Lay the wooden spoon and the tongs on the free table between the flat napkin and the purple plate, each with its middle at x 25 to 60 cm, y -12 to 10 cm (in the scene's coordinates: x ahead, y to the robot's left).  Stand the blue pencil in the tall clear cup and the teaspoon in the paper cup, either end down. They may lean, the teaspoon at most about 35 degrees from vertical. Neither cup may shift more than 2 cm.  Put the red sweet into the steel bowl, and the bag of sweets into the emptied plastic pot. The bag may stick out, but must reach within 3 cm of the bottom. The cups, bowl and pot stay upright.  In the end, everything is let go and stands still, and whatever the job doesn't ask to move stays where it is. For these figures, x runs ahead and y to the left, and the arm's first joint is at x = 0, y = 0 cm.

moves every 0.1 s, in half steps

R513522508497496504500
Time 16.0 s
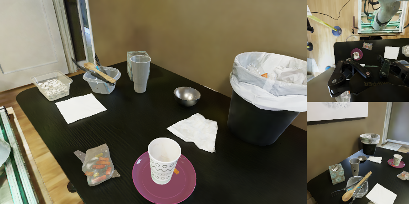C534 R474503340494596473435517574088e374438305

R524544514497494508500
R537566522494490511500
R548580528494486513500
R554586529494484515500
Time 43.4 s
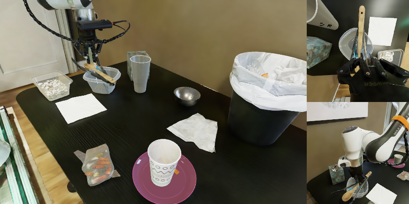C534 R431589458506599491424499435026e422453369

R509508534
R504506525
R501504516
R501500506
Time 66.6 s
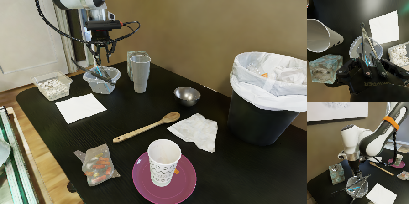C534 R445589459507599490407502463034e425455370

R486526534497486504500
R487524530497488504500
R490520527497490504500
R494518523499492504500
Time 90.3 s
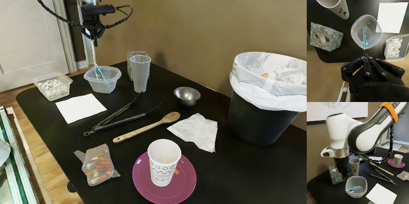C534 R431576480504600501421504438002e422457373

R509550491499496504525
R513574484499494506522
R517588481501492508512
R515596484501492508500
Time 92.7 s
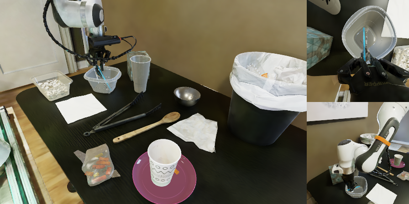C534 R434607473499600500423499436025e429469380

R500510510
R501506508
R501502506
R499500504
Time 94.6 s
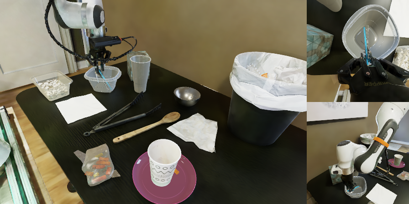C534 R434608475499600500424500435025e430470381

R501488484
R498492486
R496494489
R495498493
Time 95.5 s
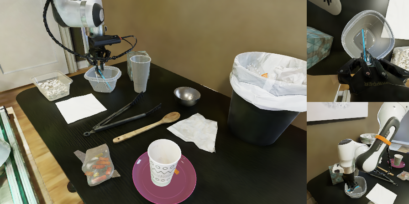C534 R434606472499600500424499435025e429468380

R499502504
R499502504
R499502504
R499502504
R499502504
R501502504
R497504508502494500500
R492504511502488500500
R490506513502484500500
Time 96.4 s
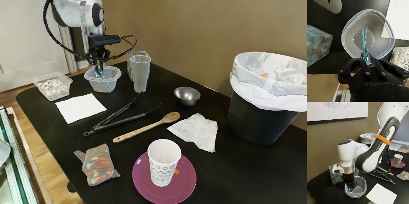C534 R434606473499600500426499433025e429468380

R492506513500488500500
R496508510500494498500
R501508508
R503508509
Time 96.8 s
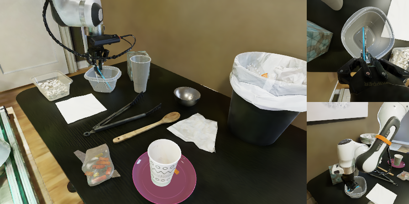C534 R432606473498600500428499431025e429468380

R505508509
R505508509
R505508509
R503508507
R503506505
R502502502
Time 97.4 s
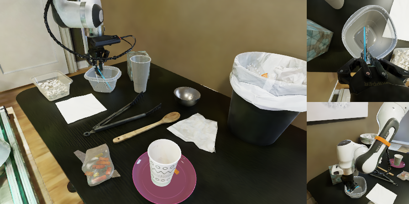C534 R433607474499600500429499430025e430469381

hold
hold
hold
hold
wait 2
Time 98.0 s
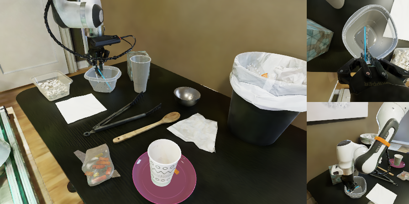C534 R433607474499600500429500430025e430469381

hold
hold
hold
R500498498500500500475
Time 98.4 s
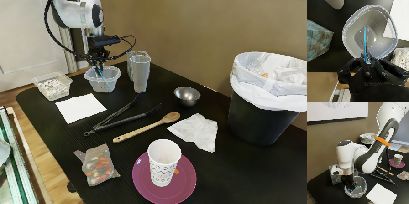C534 R433607474499600500428500430024e430469381

R500498498500500500475
R500498498500500500478
R500498498500500500489
R500498498500500500494
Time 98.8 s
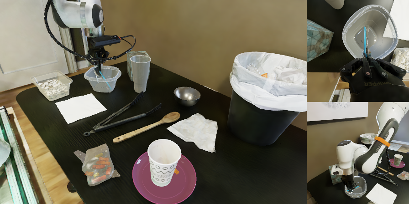C534 R433607474499600500428500430007e430469381

R500498498500500500494
R500498498500500500494
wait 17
R500486500
R500474500
R500452500
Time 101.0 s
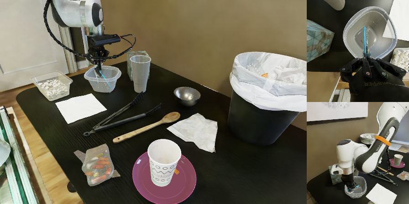C534 R433605474500600500428500430007e429468380

R498432498
R494416497
R492406497
R493402495
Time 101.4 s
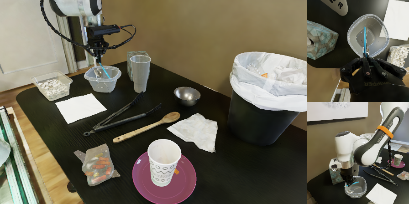C534 R434596475501600501427501431007e427463377

R493402495499496506494
R493410493499496506494
R493418495499494506494
R493446495501494506494
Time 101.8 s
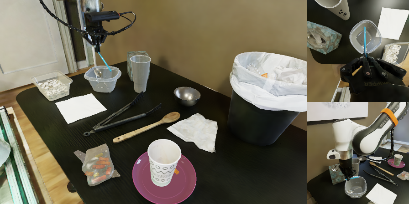C534 R434582474502600500427501432007e425457371

R490472496501494506494
R490492496501496506494
R492502499499496506494
R492502501501496506494
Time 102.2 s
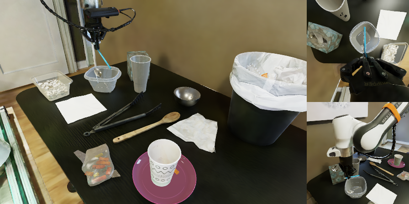C534 R434578473502600500427501431007e424455369

R493500503501496506494
R495500505501496506494
R497500506
R497502506
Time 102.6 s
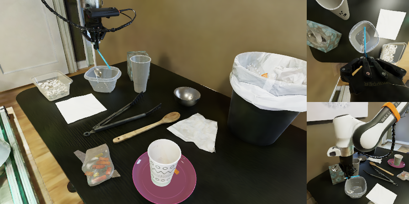C534 R433578473499600500428500430007e424455369

R497502506
R497502506
R499504504
R501504504
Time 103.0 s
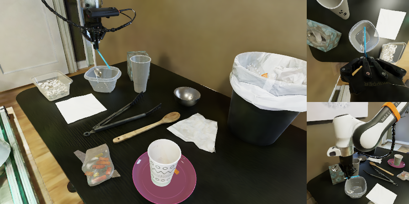C534 R433578474499600500429499430007e425455369

R501504504
R501502504
R501502504
R503500505
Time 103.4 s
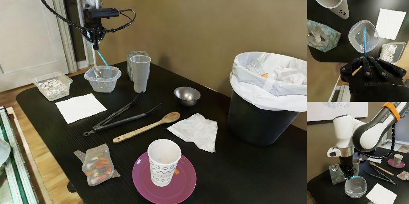C534 R433578473499600500429499430007e425455369

R503500505
R501498504
hold
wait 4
R517482497506504503494
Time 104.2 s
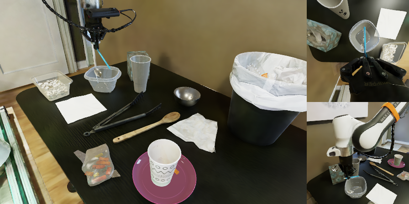C534 R433578474498600500429499430007e425455369

R533462493513508510494
R558434489522512516494
R578410482529516519494
R588398470531516519494
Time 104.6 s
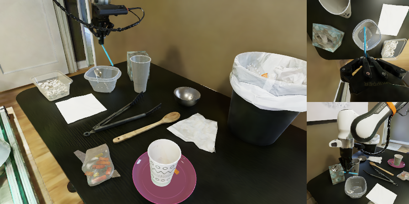C534 R441570476488599511424498435007e428453364

R586394459533518520494
R580400456531518519494
R576404457532518517494
R569422459528516515494
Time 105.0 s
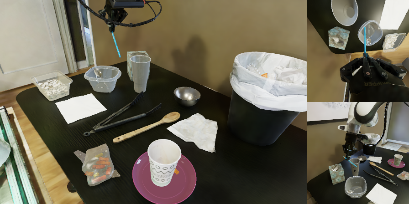C534 R455554473477593528419497441007e430447353

R565436460525514510494
R565454462523514510494
R567464462523514510494
R573476463523514510494
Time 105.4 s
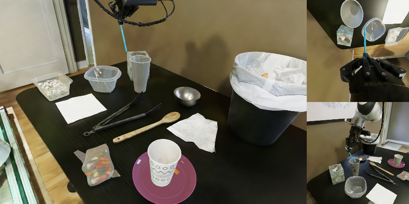C534 R466545471471586543415498447007e431445346

R577484464521514507494
R554494468514512502494
R545502473512510502494
R538508480512510504494
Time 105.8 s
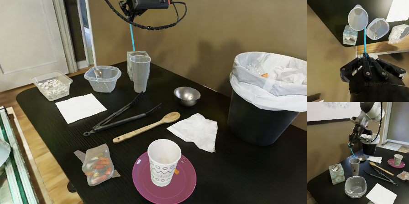C534 R476543467470580552413499451007e433445343

R537510482512508504494
R533514483510508502494
R531516485508508501494
R526514490508506501494
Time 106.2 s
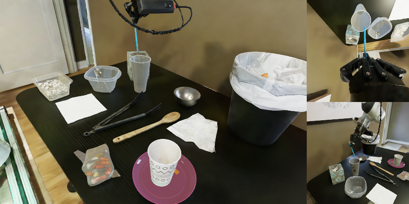C534 R480543466469577556411499453007e435445341

R522514491506506501494
R522512491506506501494
R521510493506506501494
R523510494506506501494
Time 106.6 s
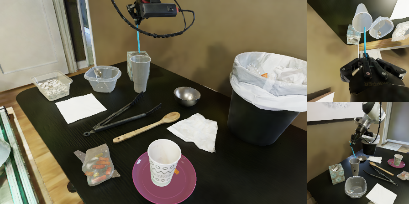C534 R483544465469574560411498455007e437446341

R523510494506506501494
R519508495504504499494
R512506498
R508504499
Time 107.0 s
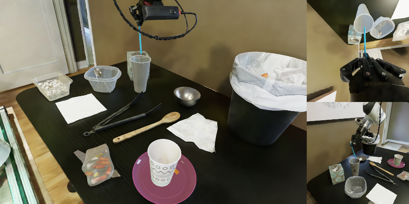C534 R485545464468573561410498456007e439447340

R506504501
R506504501
R504506499
R503506496
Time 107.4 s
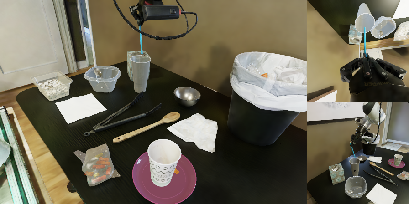C534 R486544465470572562410499456007e439447340

R501504496
R499504496
R497504495
R497502495
R497502495
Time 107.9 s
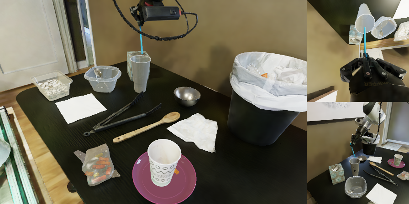C534 R486545464470572562410500457007e439447340

R497502495
hold
hold
hold
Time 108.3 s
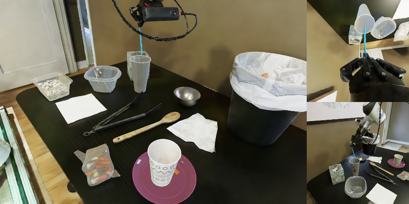C534 R486545464470572562410499457007e439447340

hold
hold
hold
hold
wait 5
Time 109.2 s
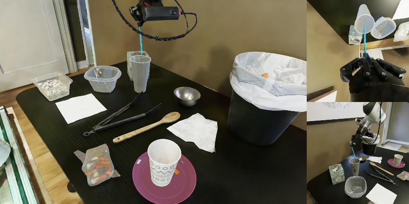C534 R486545464470573562410500457007e439447340

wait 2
R502526500
R502550500
R502576502
R503596507
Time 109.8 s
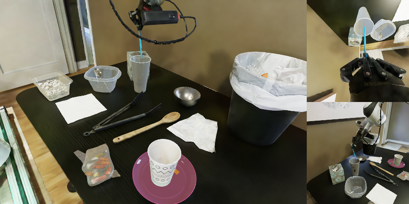C534 R486550462471574561410500457007e440448340

R506606511
R506610515
R505610517
R505610517
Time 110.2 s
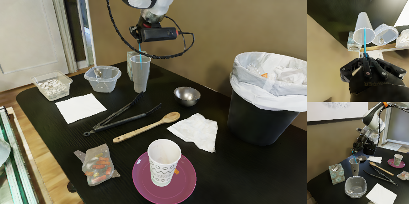C534 R486564462471573561409500458007e447453341

R505582517
R505574519
R507566519
R507562519
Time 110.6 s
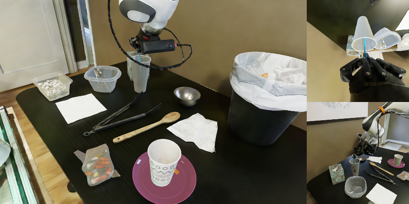C534 R486574461471573562409499458007e452458343

R507560521
R507554521
R509548522
R509542522
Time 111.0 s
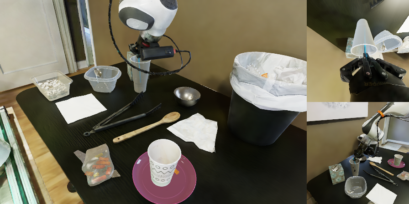C534 R485580461471573561409499458007e455461344

R509534522
R509532522
R509532522
R509534522
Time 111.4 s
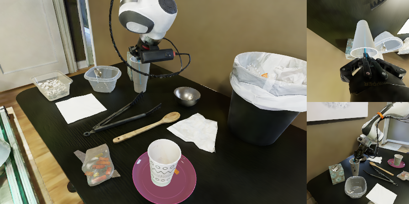C534 R485583461471573562409499458007e456463344

R507534521
R507530521
R507526521
R509520522
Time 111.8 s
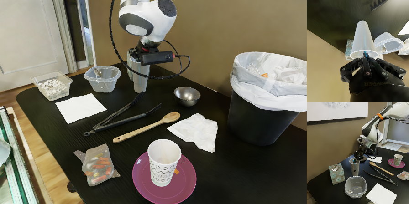C534 R485585461471573562409499458007e457464344

R509518522
R507516519
R506512513
R503508507
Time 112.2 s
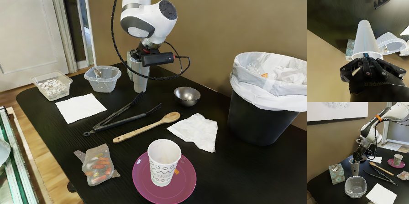C534 R486587463470573562410500457007e458467346

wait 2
R501496496
R499494496
R499496496
R497496495
R497496495
R497496495
R497496495
R497496495
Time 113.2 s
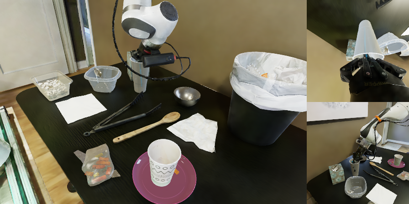C534 R486587464470572562410500457007e459468346

R497496495500502500514
R497496495500502500508
R497496495500500502507
R497498495
